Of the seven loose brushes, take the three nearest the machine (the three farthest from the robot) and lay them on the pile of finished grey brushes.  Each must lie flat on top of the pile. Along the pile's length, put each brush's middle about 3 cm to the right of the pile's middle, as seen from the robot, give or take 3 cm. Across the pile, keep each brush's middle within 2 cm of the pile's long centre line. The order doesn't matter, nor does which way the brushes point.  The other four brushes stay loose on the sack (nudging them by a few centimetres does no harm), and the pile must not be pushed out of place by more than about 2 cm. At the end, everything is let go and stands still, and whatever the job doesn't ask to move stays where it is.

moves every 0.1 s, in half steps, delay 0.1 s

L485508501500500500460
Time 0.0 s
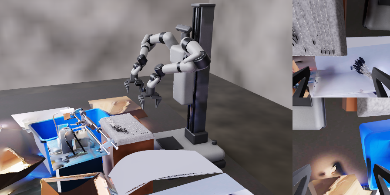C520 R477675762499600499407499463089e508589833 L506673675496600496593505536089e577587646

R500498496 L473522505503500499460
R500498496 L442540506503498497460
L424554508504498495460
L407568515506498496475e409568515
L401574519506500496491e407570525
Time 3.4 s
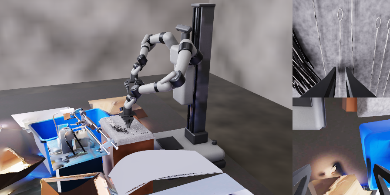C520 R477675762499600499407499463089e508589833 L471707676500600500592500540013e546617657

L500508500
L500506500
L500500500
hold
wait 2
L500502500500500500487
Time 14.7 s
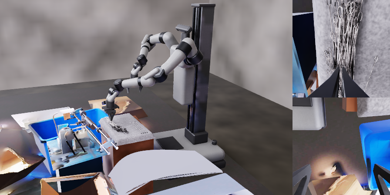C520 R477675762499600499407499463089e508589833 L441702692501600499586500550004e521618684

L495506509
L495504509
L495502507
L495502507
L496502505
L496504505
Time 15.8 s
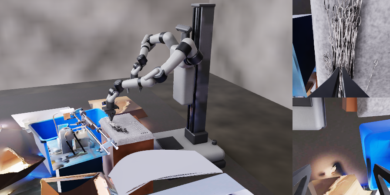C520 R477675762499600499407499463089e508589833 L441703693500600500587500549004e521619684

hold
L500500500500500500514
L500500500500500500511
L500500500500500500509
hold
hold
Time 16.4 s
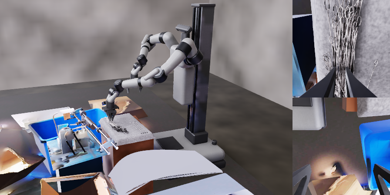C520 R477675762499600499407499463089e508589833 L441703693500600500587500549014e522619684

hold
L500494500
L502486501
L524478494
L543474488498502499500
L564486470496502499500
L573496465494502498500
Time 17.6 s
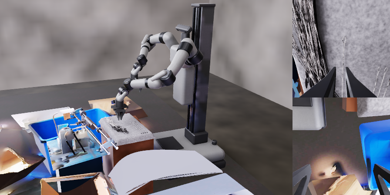C520 R477675762499600499407499463089e508589833 L456701692499600500589501545014e533619668

L508520495
L508514495
L508508496
L505502498
L505502498
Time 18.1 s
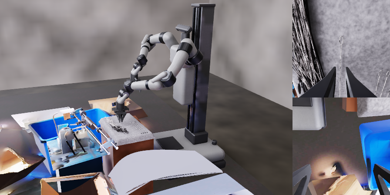C520 R477675762499600499407499463089e508589833 L457704691499600500589500545014e533620668

L505504498
L503504497
L503502497
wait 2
L500506500
L500512500
L501514498
L501512503
L496508505
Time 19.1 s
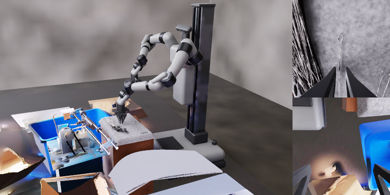C520 R477675762499600499407499463089e508589833 L458706690500600499589500545014e534621669

L496508505
L499508504
L499506504
L497504503502502501487
L497504503502502501487
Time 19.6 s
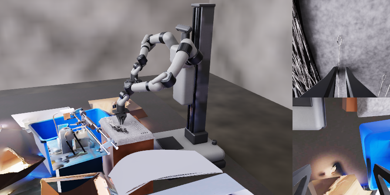C520 R477675762499600499407499463089e508589833 L458707690500600499590501544009e534622669

L500504504
L501504503
L503504503
L504500508
L507498511
L505488508
L504476506
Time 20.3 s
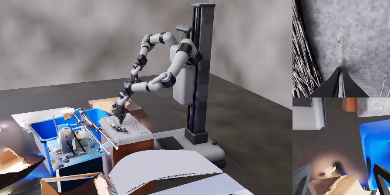C520 R477675762499600499407499463089e508589833 L458707691499600500590501543004e534621669

L503464497
L502456490
L497466490
L501486492
L505498493
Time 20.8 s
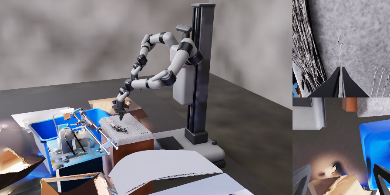C520 R477675762499600499407499463089e508589833 L457701692499600500590501543004e534618667

L506500496
L505498498
L505498498
L503500497
hold
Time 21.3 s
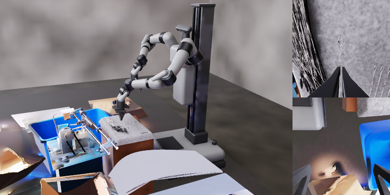C520 R477675762499600499407499463089e508589833 L458701692499600500590501544004e533618668

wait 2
L481496510498496499497
L462492522
L429488548501496503497
L405484565503494503497
L413492562
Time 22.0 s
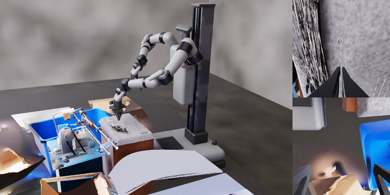C520 R477675762499600499407499463089e508589833 L451701694502600499587499549004e528619675

L433500560503500503497
L464506540
L485508522
L496510511
L497512503
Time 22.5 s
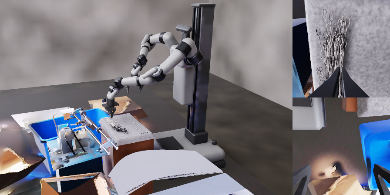C520 R477675762499600499407499463089e508589833 L441701702501600499586500551004e519618689

L493508508
L492504510
L492502510
L493500508
L493500508
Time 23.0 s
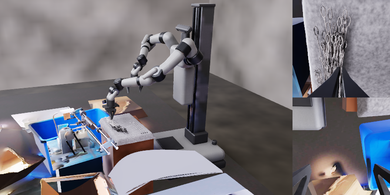C520 R477675762499600499407499463089e508589833 L441703702501600499586499551004e519619690

L493500508
L495500509
L496500505
hold
hold
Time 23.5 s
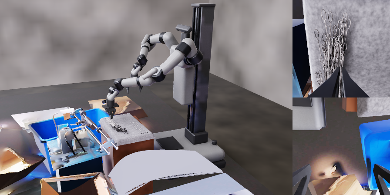C520 R477675762499600499407499463089e508589833 L440703702500600500586500550004e519619690

hold
hold
hold
L500500500500500500514
L499500502500500500511
L500500500500500500509
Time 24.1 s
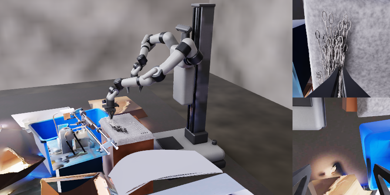C520 R477675762499600499407499463089e508589833 L440703703500600500587500550009e519619690

hold
hold
hold
L500488500
L500474500
L508448503500500500517
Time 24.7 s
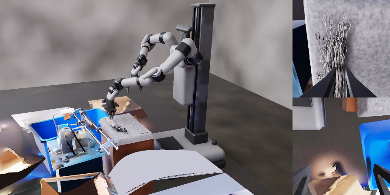C520 R477675762499600499407499463089e508589833 L440702703500600501587500550014e519618689

L516430497498500499517
L520422499496498499540
L524422498496498499531
L523440502498498499538
L518456498498498499523
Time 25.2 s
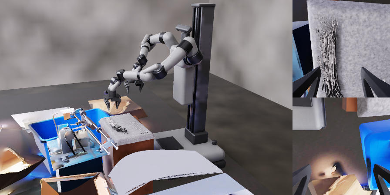C520 R477675762499600499407499463089e508589833 L443686707499600501587500549063e521612682

L514482492496498499512
L510496489
L507500494
L507498494
L507498494
L507500494
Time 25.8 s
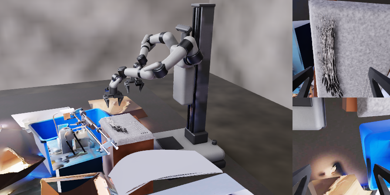C520 R477675762499600499407499463089e508589833 L445682707499600500587501549079e522610680

L503500497
hold
hold
hold
hold
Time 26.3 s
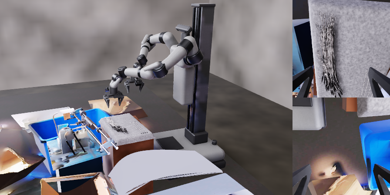C520 R477675762499600499407499463089e508589833 L445682706499600500587501549079e522609680

hold
hold
hold
hold
hold
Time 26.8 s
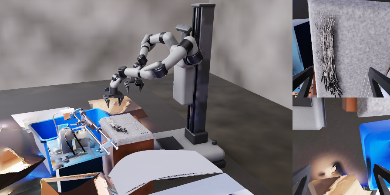C520 R477675762499600499407499463089e508589833 L445682706499600500587501549079e522609680

hold
hold
hold
hold
hold
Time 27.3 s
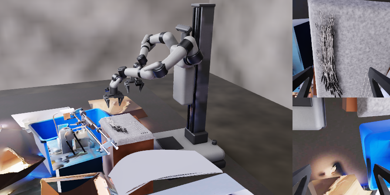C520 R477675762499600499407499463089e508589833 L445682706499600500587501549079e522609680

done
